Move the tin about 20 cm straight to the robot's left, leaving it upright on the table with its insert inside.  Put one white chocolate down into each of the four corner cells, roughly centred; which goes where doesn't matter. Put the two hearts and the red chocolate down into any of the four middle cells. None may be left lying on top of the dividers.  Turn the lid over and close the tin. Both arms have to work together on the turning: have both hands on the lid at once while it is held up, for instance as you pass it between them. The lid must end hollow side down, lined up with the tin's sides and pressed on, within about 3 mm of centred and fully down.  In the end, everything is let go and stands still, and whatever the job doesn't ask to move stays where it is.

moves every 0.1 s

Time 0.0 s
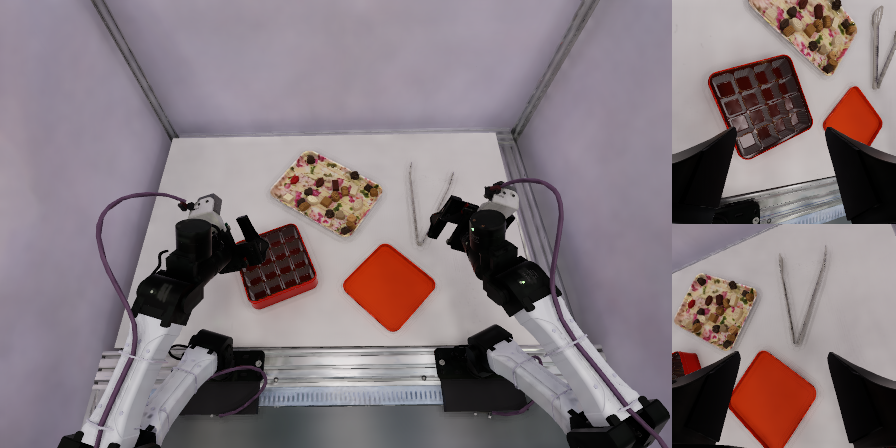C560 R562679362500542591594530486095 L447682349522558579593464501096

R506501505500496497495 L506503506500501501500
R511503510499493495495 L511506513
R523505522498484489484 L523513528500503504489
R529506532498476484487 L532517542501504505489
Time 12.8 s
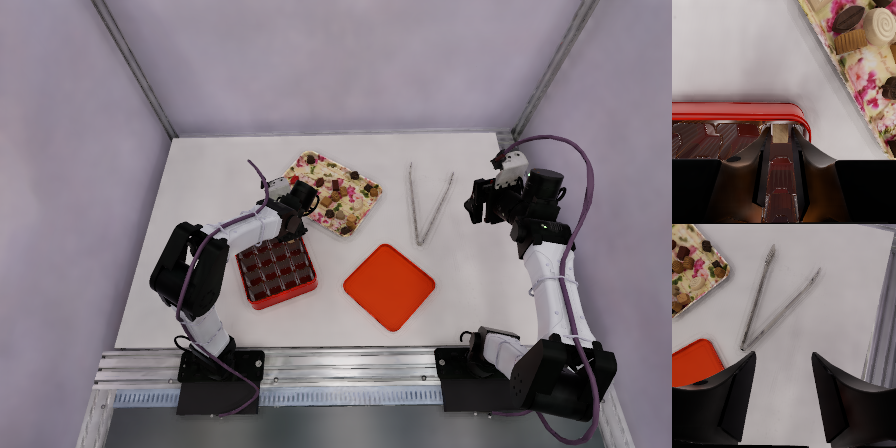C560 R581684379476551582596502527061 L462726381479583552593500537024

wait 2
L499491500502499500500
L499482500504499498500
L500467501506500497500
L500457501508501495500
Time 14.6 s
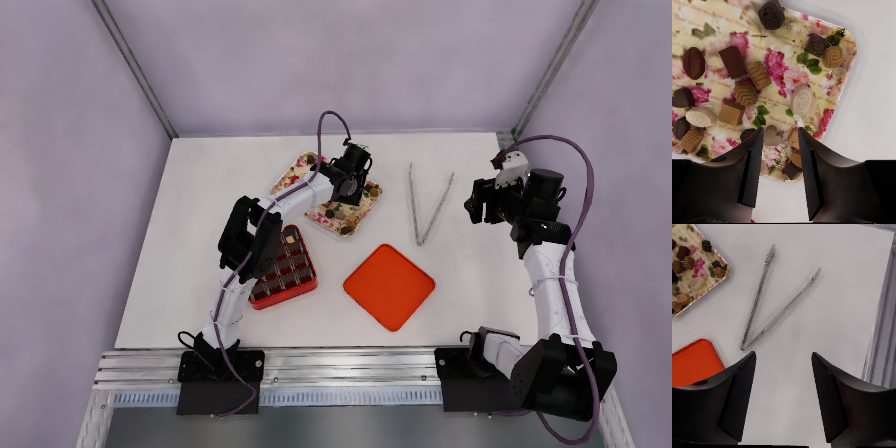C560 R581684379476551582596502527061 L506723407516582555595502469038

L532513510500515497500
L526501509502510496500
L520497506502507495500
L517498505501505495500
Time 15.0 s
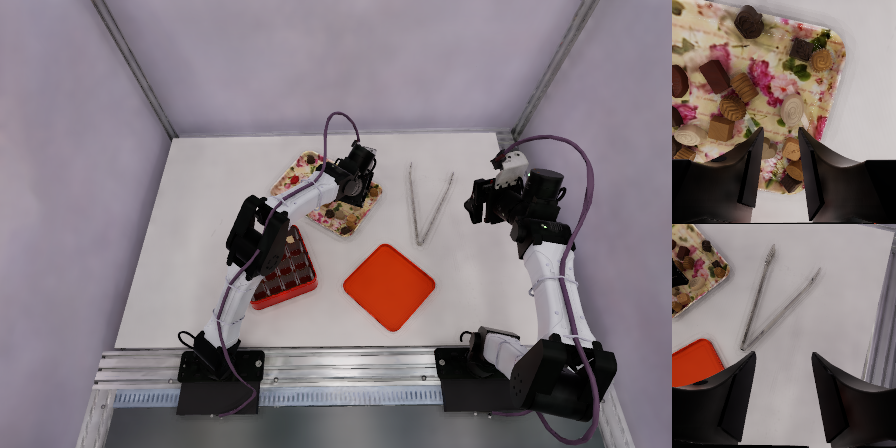C560 R581684379476551582596502527061 L509725409519582554593503463038

L517499504501504495500
L516499504501504495500
L514500504501503496500
L511502503501502497500
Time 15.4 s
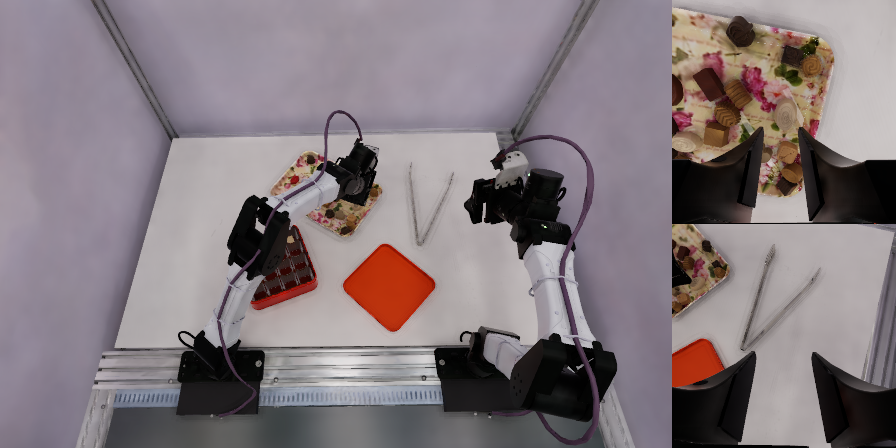C560 R581684379476551582596502527061 L512725409523581554592500460038

L507502502
L503501501
L500499501
L499498502
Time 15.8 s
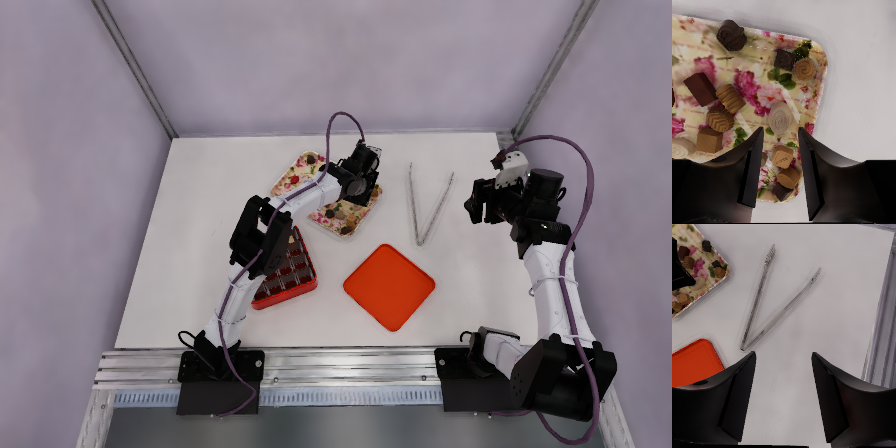C560 R581684379476551582596502527061 L513725410525581554591499459038

L499498501
L499499500
L498499500
L498499500
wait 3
L499505500499501501500
L499510500499502502500
L499514500499503503500
L499514500499502503500
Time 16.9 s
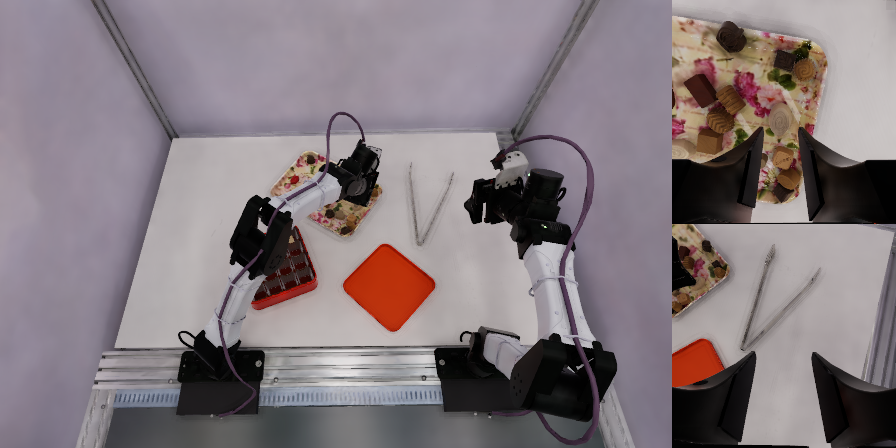C560 R581684379476551582596502527061 L513726410524581554591500458038

L498516500498502503500
L498516500498503503500
L499516500499503503500
L499515500499503503500
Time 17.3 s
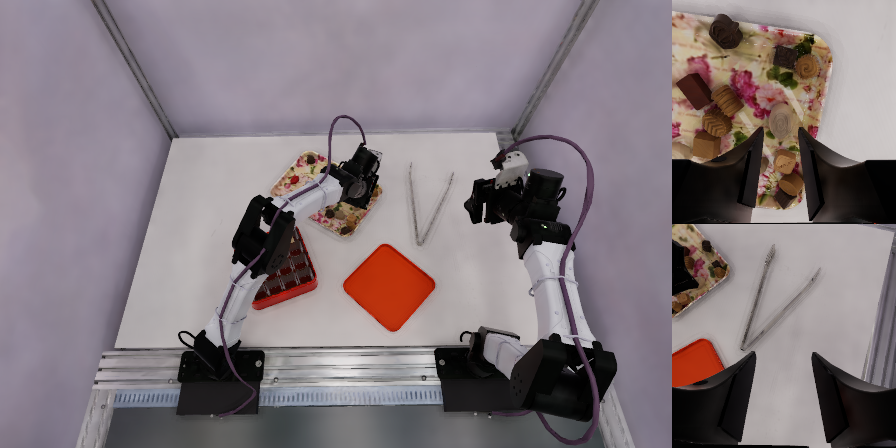C560 R581684379476551582596502527061 L513729410524582553590502457038

L500516500499503503500
L499514500499502503500
L499512500499502502500
L499508500
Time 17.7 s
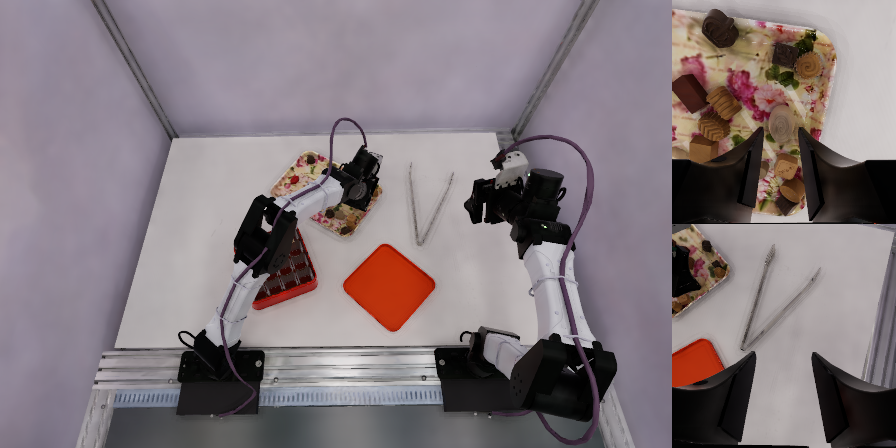C560 R581684379476551582596502527061 L513731410523582552590503456038

L500506501
L499506500
L499506500
L499506500
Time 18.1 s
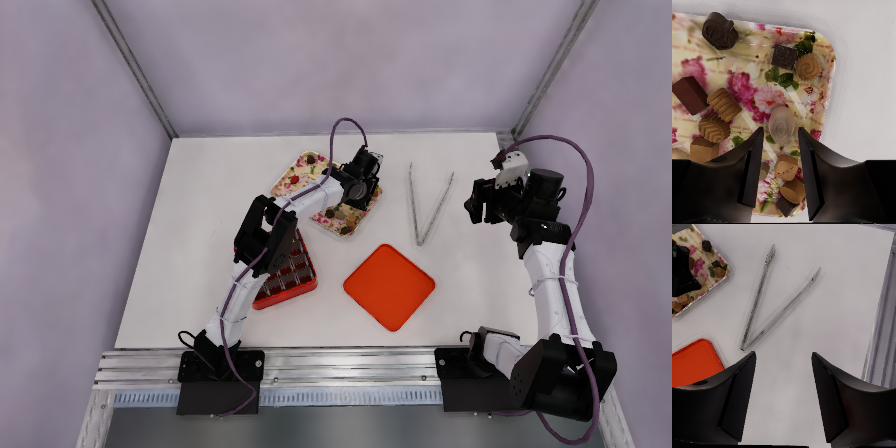C560 R581684379476551582596502527061 L513732410523582552589503455038

L499505499
L499504499
hold
hold
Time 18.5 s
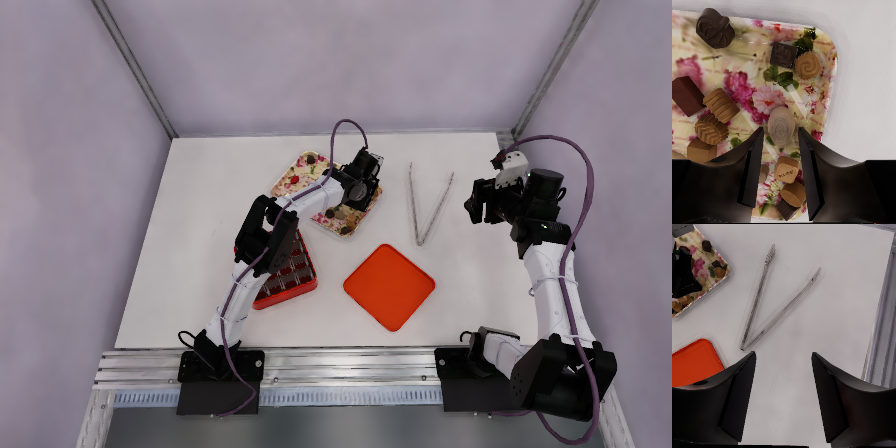C560 R581684379476551582596502527061 L513733410523583551589503455038

hold
L500500500500500500478
L500500499500500500478
L500500500500500500484
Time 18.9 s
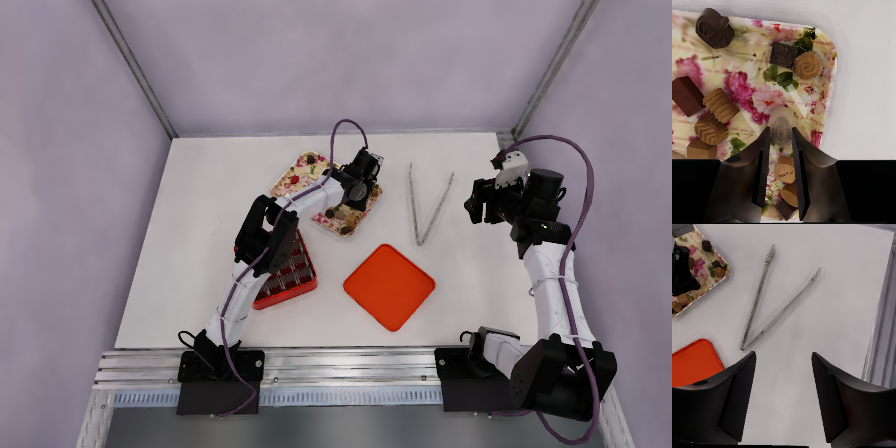C560 R581684379476551582596502527061 L513733410523583551589503454024

L500500500500500500493
L500500500500500500493
L500500500500500500493
L500490500
L500480500499500500490
L499457498498500500490
L498437496497499499490
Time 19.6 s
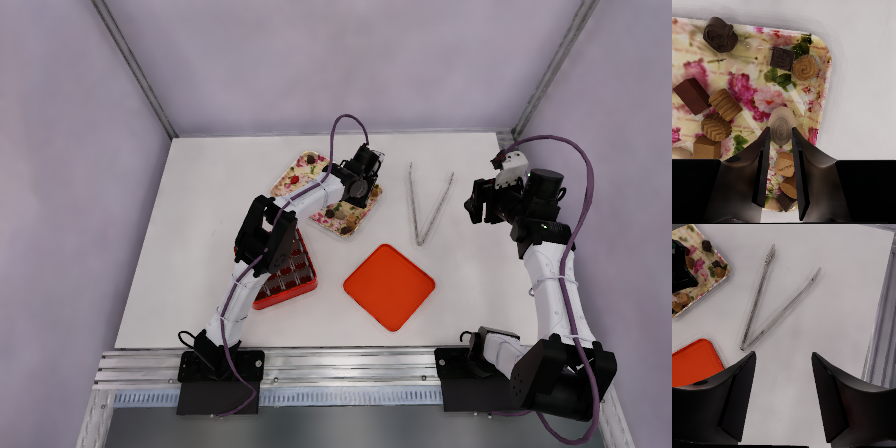C560 R581684379476551582596502527061 L514727410524583551589503454024

L484438475492499501490
L469448451487498503490
L455470427483498506490
L449481417483497506504
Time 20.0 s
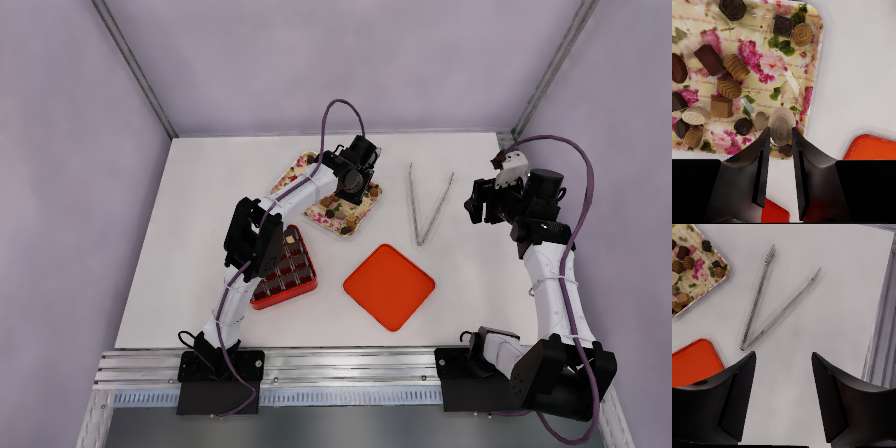C560 R581684379476551582596502527061 L507716399521588543589501454024

L449489416484496505500
L451495420485496504490
L453498422486495504490
L454500421486496504490
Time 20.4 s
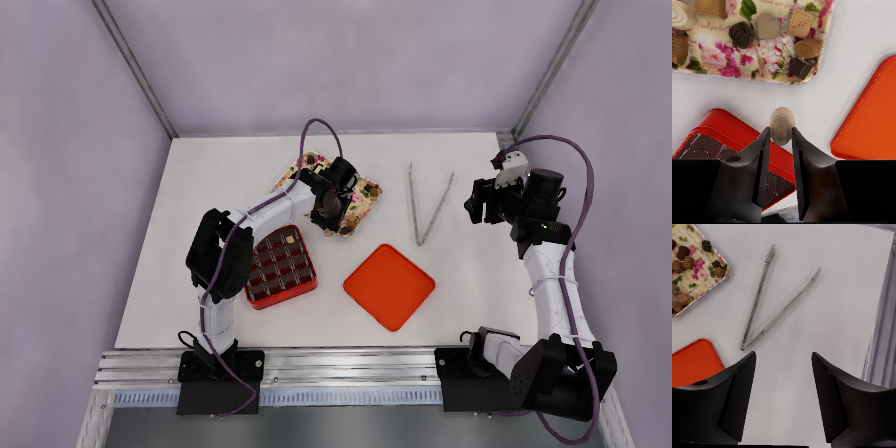C560 R581684379476551582596502527061 L491717376514594530590500456024

L456499423487496504490
L459499425487496504504
L467498439489497503500
L473499450490497503490
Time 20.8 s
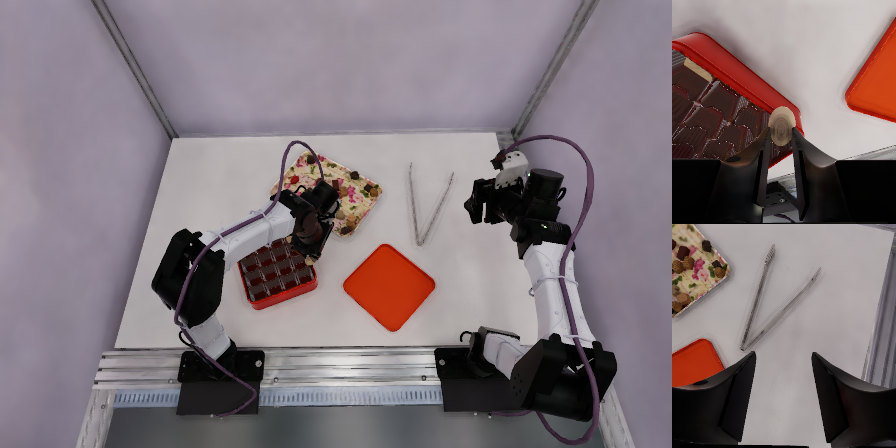C560 R581684379476551582596502527061 L480718357511597520591499458024

L483499467493497502490
L488499477494497502490
L492498484496498501490
L493497486497498501504
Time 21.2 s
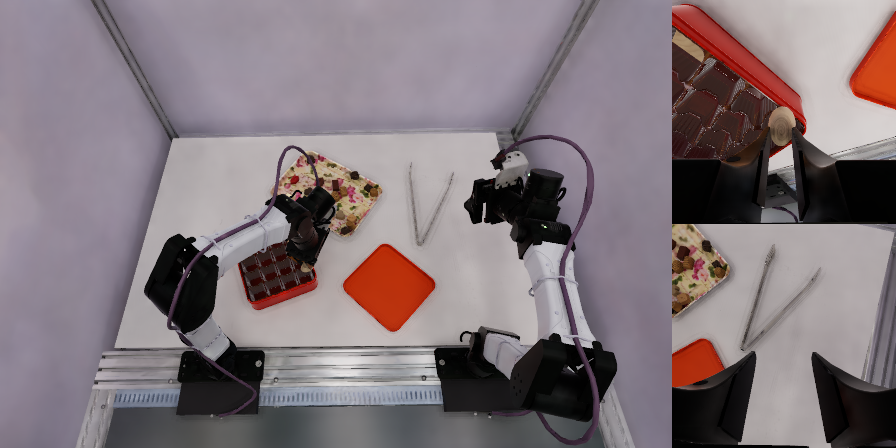C560 R581684379476551582596502527061 L478718353511598518591498459024

L493498486497499501500
L493497487497498502490
L494497489497499501490
L496498492
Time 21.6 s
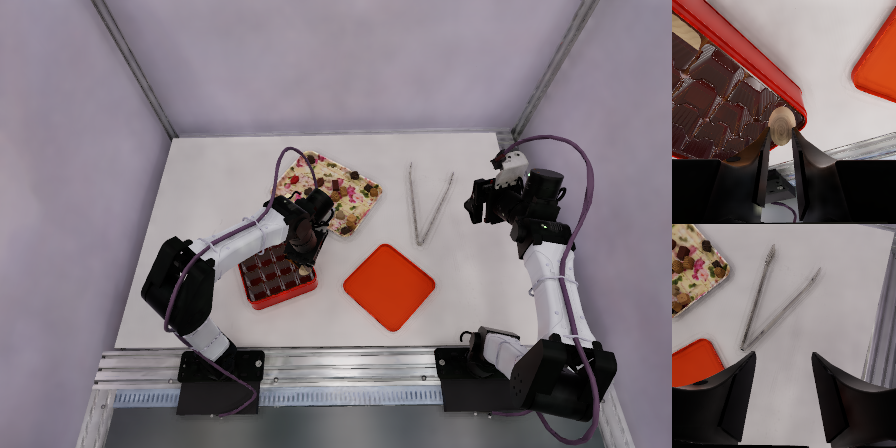C560 R581684379476551582596502527061 L477717351510598516591497460024

L497500496499500501504
L498501498499500501490
L500501500500500501493
L500501501500500500493
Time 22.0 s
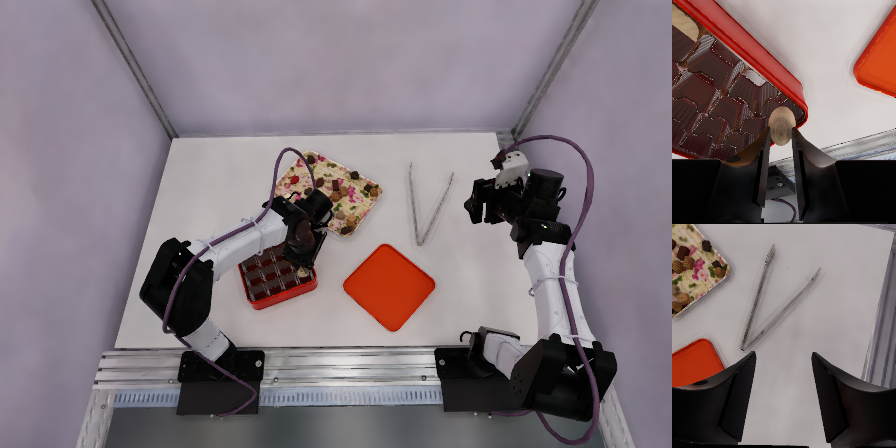C560 R581684379476551582596502527061 L476717350509598515592498460024

L501501501500500500493
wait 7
L501506502499500501490
L501511502498500502490
L501516502497500503490
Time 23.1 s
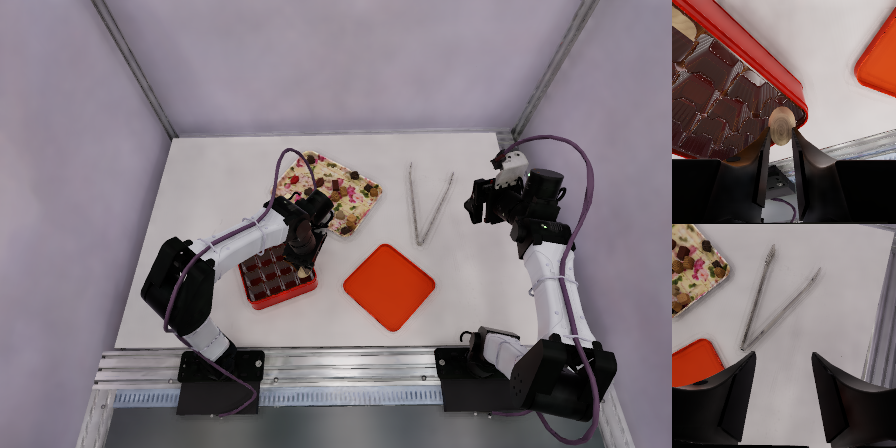C560 R581684379476551582596502527061 L476718350508599514592498460024

L501518502497500503504
L501516502497500503500
L501513502498500502490
L501512502
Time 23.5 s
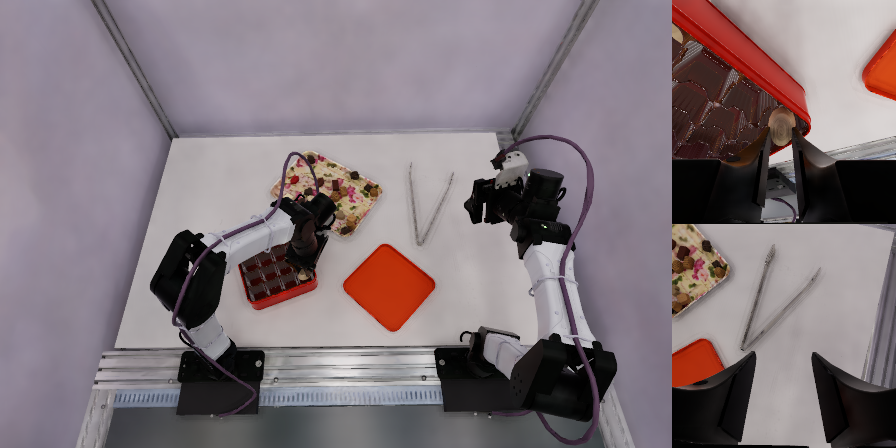C560 R581684379476551582596502527061 L476722350506599510592499460024

L501512502498500502490
L501513502498500502504
L500513501498500502500
L501509501499500502490
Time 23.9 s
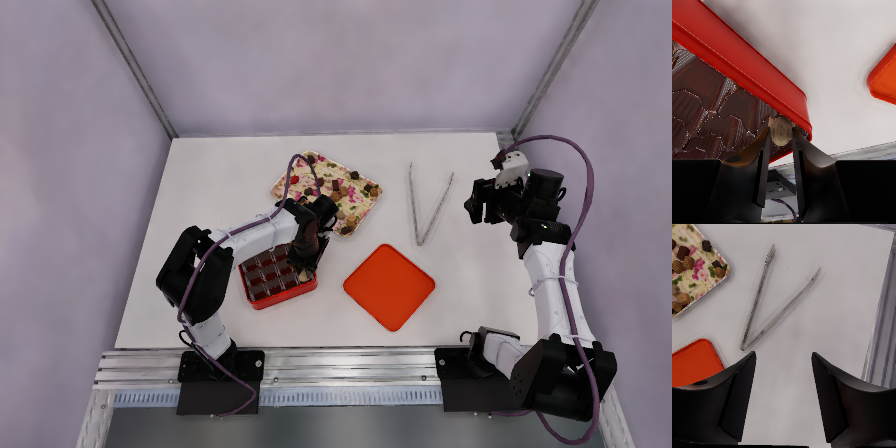C560 R581684379476551582596502527061 L477725350504600508592500460024

L501506502
L500504501
L500504501499500501504
L500504501
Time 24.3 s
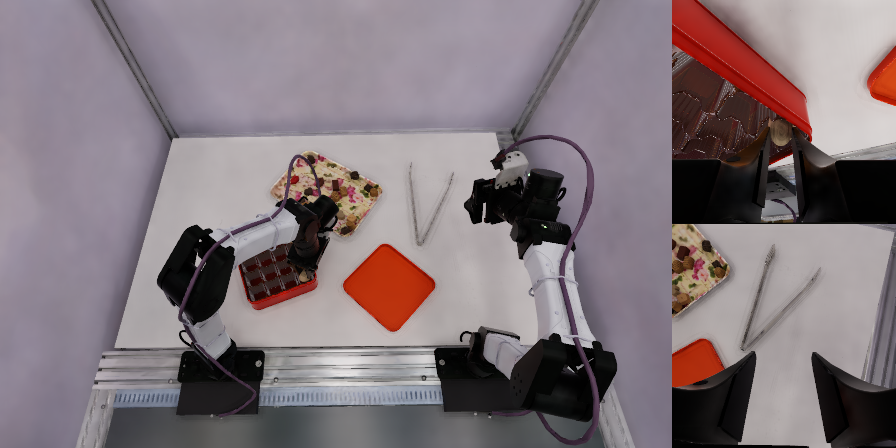C560 R581684379476551582596502527061 L477726350504600508592500460024

L500504501500500501490
L500503501
L501501502
L501500502500500500504
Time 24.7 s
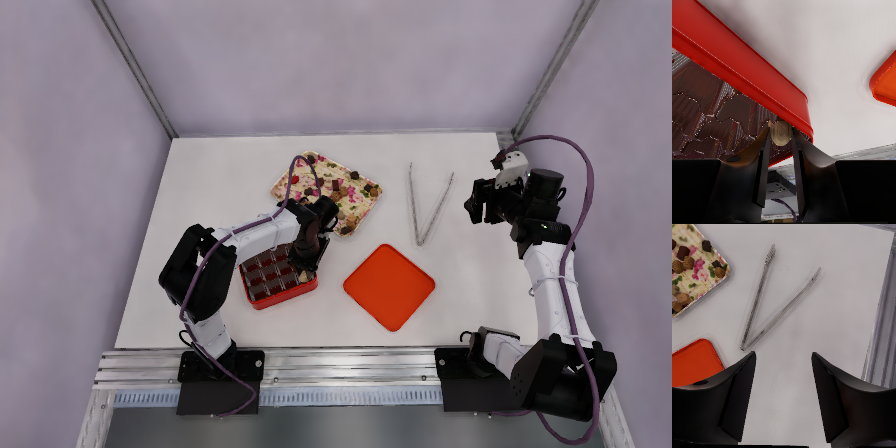C560 R581684379476551582596502527061 L477726350503600507592500460024

hold
L501500501500500499490
L501499501
L501498502
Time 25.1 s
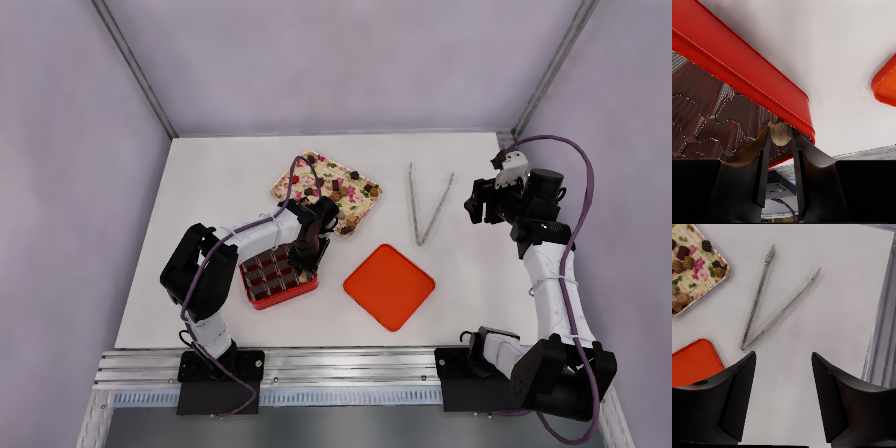C560 R581684379476551582596502527061 L477727350503600507592500460024

L501498502501500499504
L501498502501500499514
L501498502501500499505
L501498502
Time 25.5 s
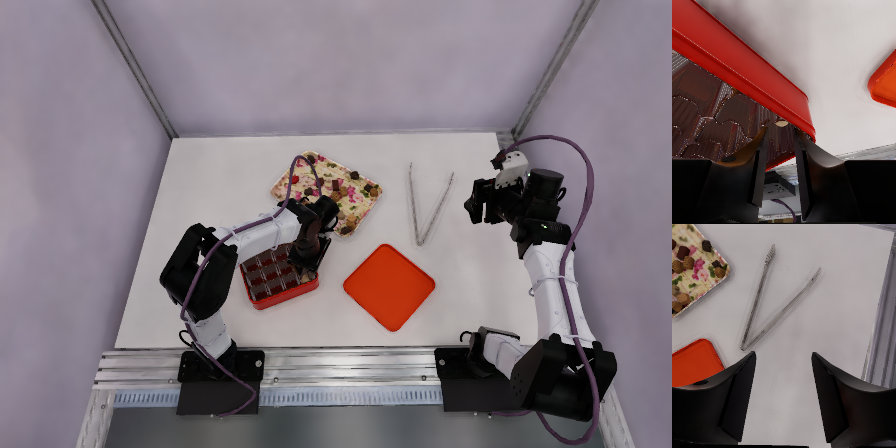C560 R581684379476551582596502527061 L477727350504600507592499460028

hold
hold
hold
L499491500503500498500
L500482500505500497500
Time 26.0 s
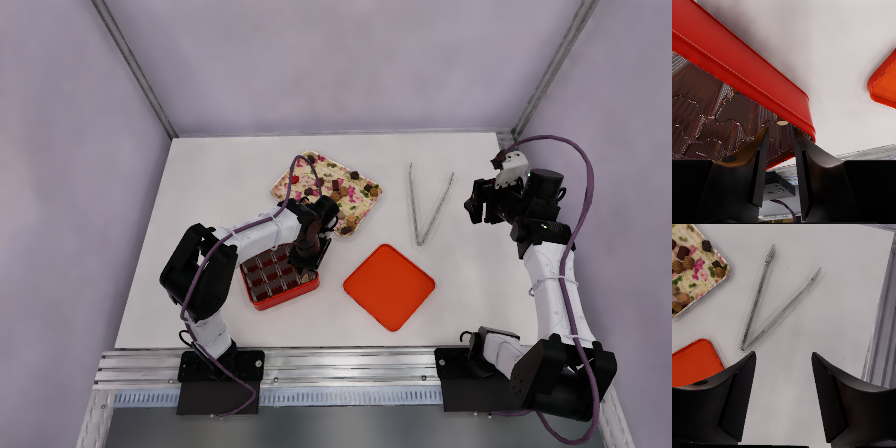C560 R581684379476551582596502527061 L477726350504600508592499460028

L500468500508500494500
L499457499510501492500
L503455509509508493500
L507459519508516495500
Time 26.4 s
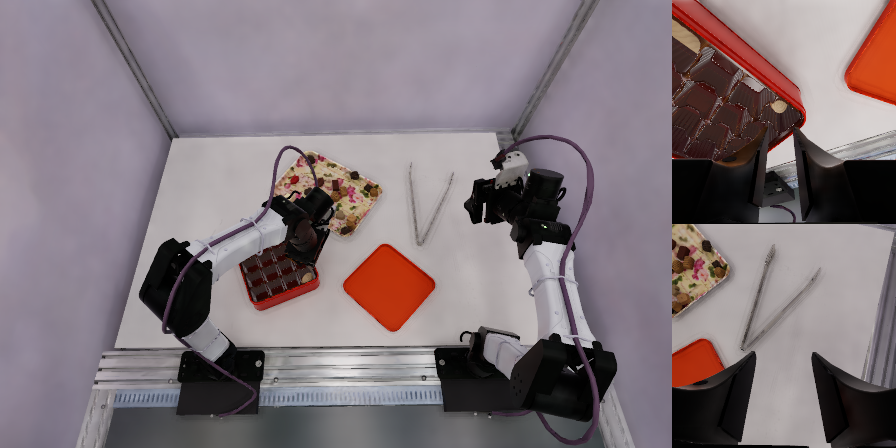C560 R581684379476551582596502527061 L479714353514597519590496457028

L518478540506522497505
L526495555506526497505
L529512564505527498507
L531519567506528498500
